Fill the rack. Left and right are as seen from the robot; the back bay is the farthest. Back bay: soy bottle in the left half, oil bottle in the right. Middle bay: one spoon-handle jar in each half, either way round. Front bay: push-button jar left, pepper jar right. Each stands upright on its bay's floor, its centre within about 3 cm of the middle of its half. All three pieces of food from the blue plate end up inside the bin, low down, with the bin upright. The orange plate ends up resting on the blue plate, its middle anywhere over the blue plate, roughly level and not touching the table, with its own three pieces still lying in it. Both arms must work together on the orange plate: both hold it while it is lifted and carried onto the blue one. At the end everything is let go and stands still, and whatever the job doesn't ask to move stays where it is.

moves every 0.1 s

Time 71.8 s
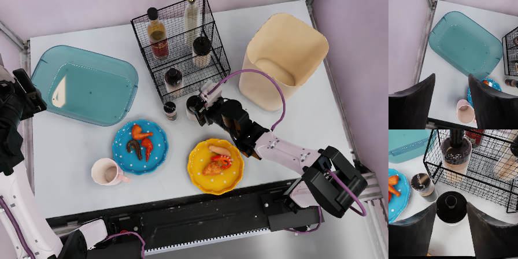C575 R496727332432532565569501572050 L395664314472558576594501534054

R494495506
R494493506
R494493506
R494493506
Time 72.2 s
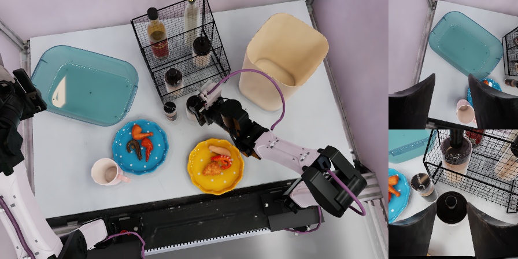C575 R495726333431532565569501572050 L395664314472558576594501534054

R494494505
R496497503
hold
hold
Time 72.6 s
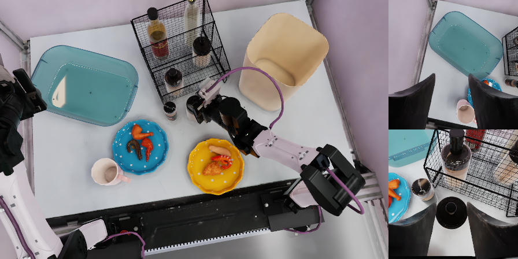C575 R494725334431531566569501572050 L395664314472558576594501534054

hold
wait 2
R500500499500500500460
R500500500500500500460
R500500500500500500461
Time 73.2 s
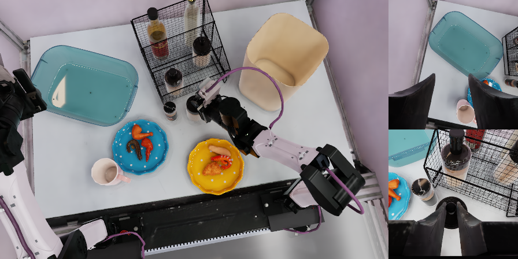C575 R494725334431531566569501572017 L395664314472558576594501534054

R500500500500501500484
R500500499500500500484
R500500500500500500484
R500476502501500501490
R497452503503500503490
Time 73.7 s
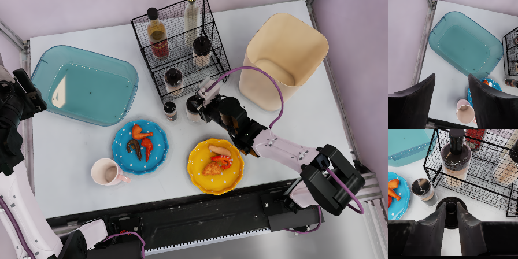C575 R494725334432533565569501572017 L395664314472558576594501534054

R500436499502500501490
R503420496502500501490
R506409494502500502490
R508410493501500501490
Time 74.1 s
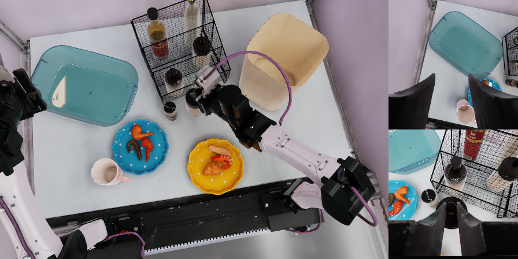C575 R494706334432534565569501572017 L395664314472558576594501534054

R507427494
R506445494498500498490
R504462496500500500490
R501470498502500502490
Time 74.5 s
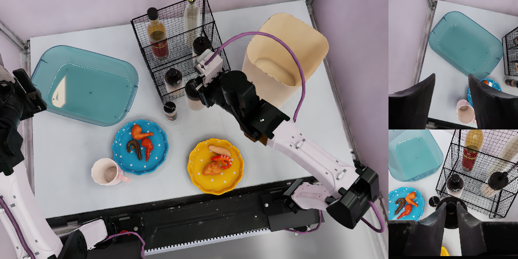C575 R494690334432536564569501572017 L395664314472558576594501534054

R500478500503500503490
R499481500504500504490
R499479501505500505490
R498478502505500505490
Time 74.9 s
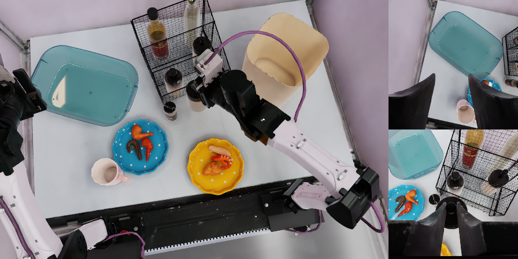C575 R495691333433538564569501572017 L395664314472558576594501534054

R498478502505500505490
R498478502505500505490
R498478502505500505490
R498480502505500505490
R499484501504500504490
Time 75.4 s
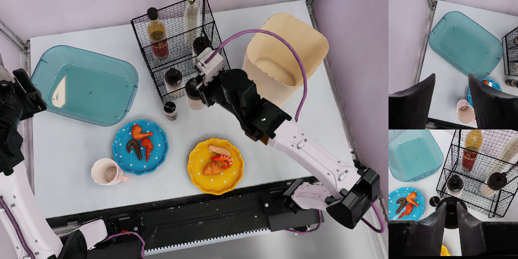C575 R494688334432536564569501572017 L395664314472558576594501534054

R499487500504500504490
R500489500503500503490
R500491500502500502490
R501495500
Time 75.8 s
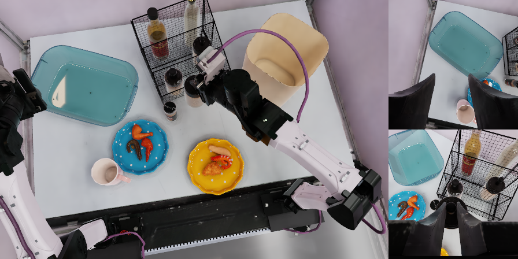C575 R494685334431532565569501572017 L395664314472558576594501534054

hold
hold
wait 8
R502499511497504499490
R504496523494508499490
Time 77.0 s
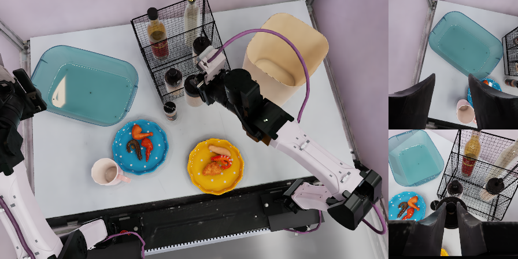C575 R494683334431531566569501572017 L395664314472558576594501534054

R503490538495512498490
R502492550495515497490
R499500552494515495490
R497505550493515495490
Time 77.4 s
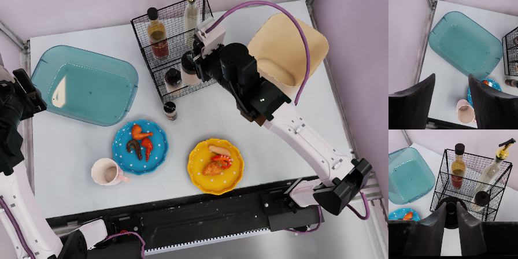C575 R492673348438528573577502564017 L395664314472558576594501534054

R491509546493514496490
R486512543493513496490
R480517539494513497490
R476522537494513496490
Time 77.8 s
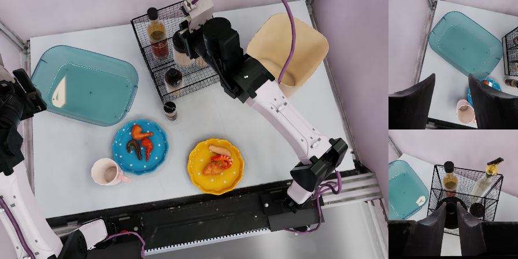C575 R487669362446528579583502556017 L395664314472558576594501534054

R473526533495513497490
R469528529496514499490
R466532518497512500490
R465536511498511501490
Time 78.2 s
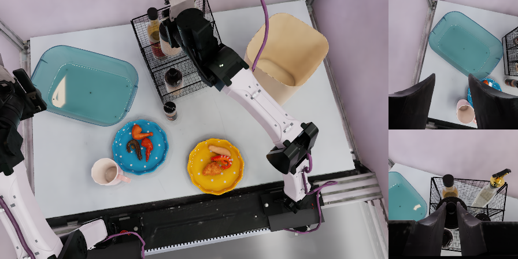C575 R477673370453528584588503548017 L395664314472558576594501534054

R477538504497507498490
R488535502496504496490
R497524503497503497490
R501518504498503498490
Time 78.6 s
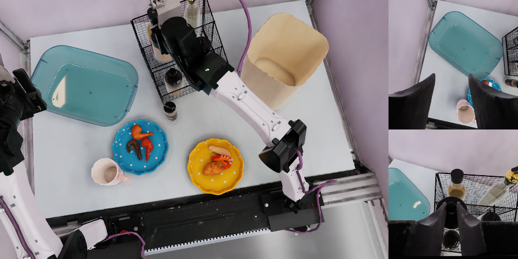C575 R471678369454530584588502547017 L395664314472558576594501534054

R501518504498503498490
R502518505498504498490
R502518505498504498490
R502518505498503498490
R501519504498503498490
R500518503497502498490
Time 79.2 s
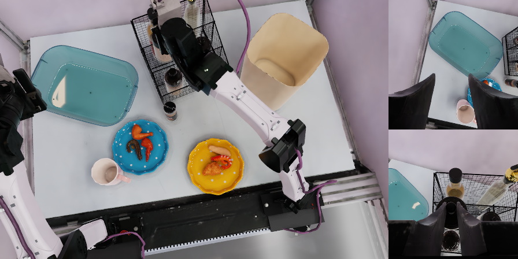C575 R472680370456530584589502546017 L395664314472558576594501534054

R500513501
R500506502
R500503500
hold
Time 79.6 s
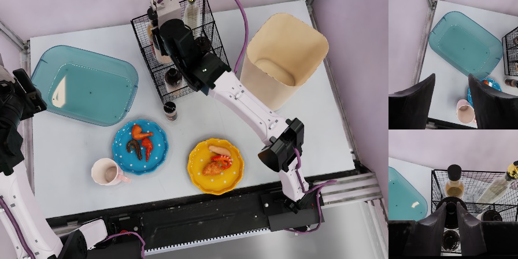C575 R472683370457532585590502544017 L395664314472558576594501534054

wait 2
R498507504
R495513508
R495515508
R495512506501499501490
R497505503503499503490
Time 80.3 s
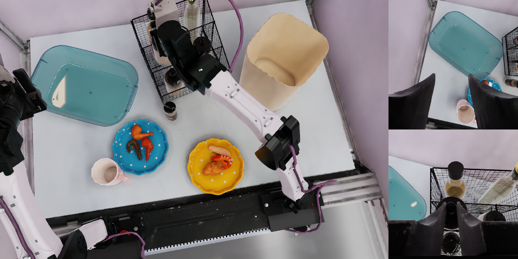C575 R470688372458533584590502544017 L395664314472558576594501534054

R499507501503499503490
R500512500503499504490
R500509500505499506490
R500513500506499506490
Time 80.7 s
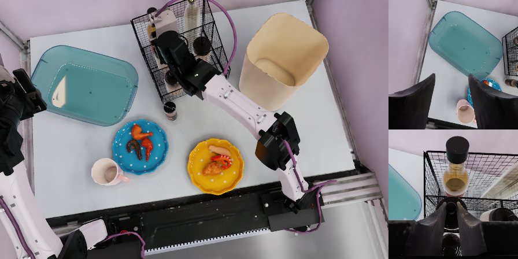C575 R470701372459536584590501544017 L395664314472558576594501534054

R500515500506499506490
R501521500504499505490
R501522499504499504490
R501515499503499504490
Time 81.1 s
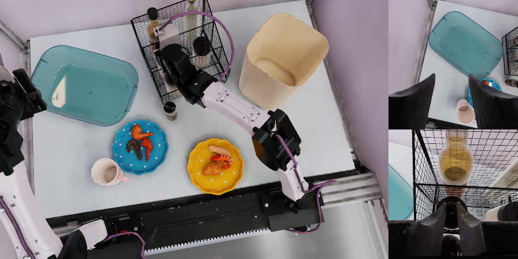C575 R470714372458535584590501544017 L395664314472558576594501534054

R501512499502499503490
R501504499501499501490
R503504497
R503504497
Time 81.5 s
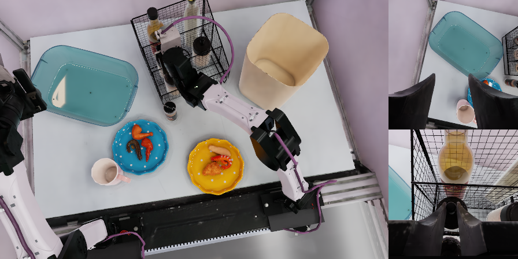C575 R470715372458532585590502544017 L395664314472558576594501534054

R503505497
R503505497
R503505497498499498490
R503505497498499498490
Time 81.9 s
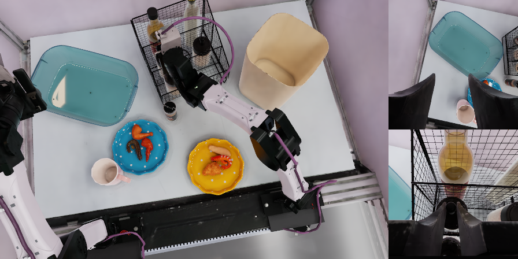C575 R470715372458531585590502544017 L395664314472558576594501534054

R503505496498499498490
R503505497498499498490
R503504497498499498490
R502504497497499497490
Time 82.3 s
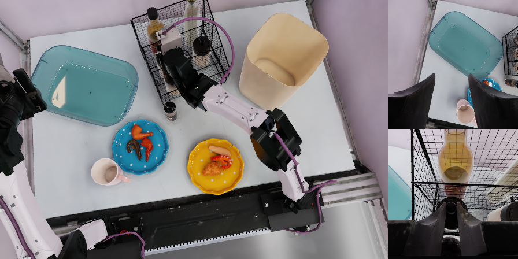C575 R470715372457531585590503544017 L395664314472558576594501534054

R502504497497499498490
R502504497498499498490
R502504497498499498490
R502504498498499498490
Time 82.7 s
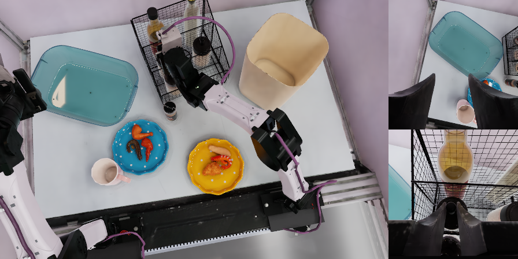C575 R470715372457532584589503545017 L395664314472558576594501534054

R501504498
R501504499
R501504499
R501504499
R501504499
R500503499
R501504500
R500503500
R500503500
